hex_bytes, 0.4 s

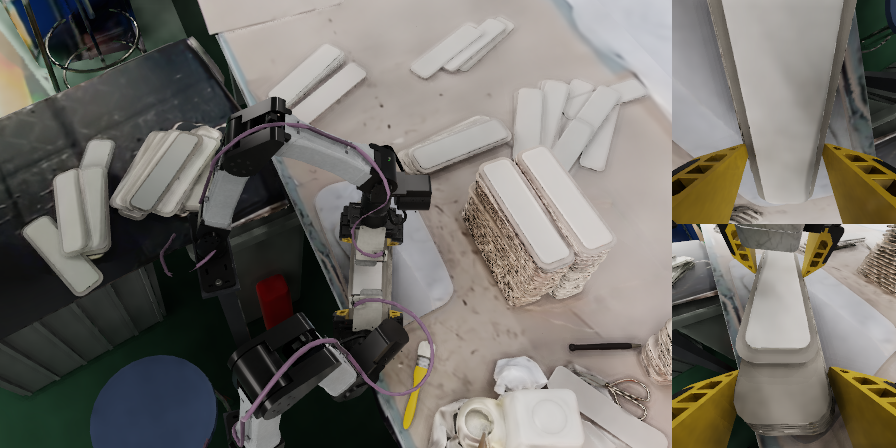R 64 1203 519, 10 54 84, 99 -9 -7, 82. L 69 1179 683, -4 100 -1, -100 -4 7, 75. Camera 1225, 0 85 52, 100 0 0

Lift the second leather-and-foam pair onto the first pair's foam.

7FD8067FD8008008002708008007FA7FA8017F83C8
